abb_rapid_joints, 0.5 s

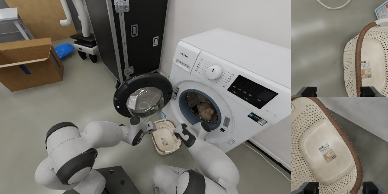R joints -9 -31 -25 -171 6 141 29, 281 -373 212, 12 26 -96, -31 -91 -28, 49. L joints -24 -3 -25 -153 -24 166 5, 323 -89 203, 13 -27 -95, 23 -93 30, 49. Camera -100 -64 1105, 68 -1 -73, 1 -100 3
T_ROB_R: MoveAbsJ [-9.0,-31.2,-25.0,-170.9,6.0,140.7,29.1], vmax, fine, tool0;
T_ROB_R: g_MoveTo 48.8;
T_ROB_L: MoveAbsJ [-23.7,-3.1,-25.0,-153.0,-24.2,166.3,4.5], vmax, fine, tool0;
T_ROB_L: g_MoveTo 49.2;

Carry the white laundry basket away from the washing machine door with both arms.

T_ROB_R: MoveAbsJ [-8.2,-27.4,-29.1,-171.0,8.4,143.5,24.9], vmax, fine, tool0;
T_ROB_R: g_MoveTo 50.3;
T_ROB_L: MoveAbsJ [-24.7,5.7,-24.6,-146.3,-13.3,168.9,-7.2], vmax, fine, tool0;
T_ROB_L: g_MoveTo 50.3;
